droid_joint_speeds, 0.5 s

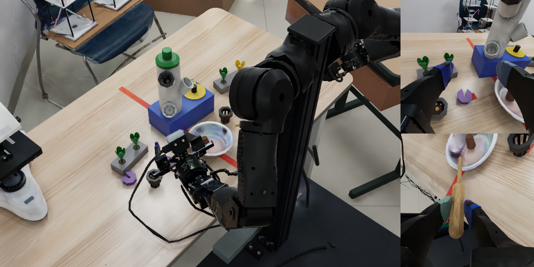R joints -34 56 -20 106 55 18 -6, 140 -108 110, 35 68 -65, 50 -72 -48, 17. L joints 20 -33 21 86 -30 -5 -34, 260 149 150, 93 -35 -9, -33 -93 17, 58. Camera -372 735 1126, 45 -50 -74, -74 -67 0

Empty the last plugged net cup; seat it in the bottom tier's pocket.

[0.00, 0.00, 0.00, 0.00, 0.00, 0.00, 0.00, 1.00, 0.21, -0.24, -0.10, 0.11, -0.06, 0.12, 0.34, 0.41]
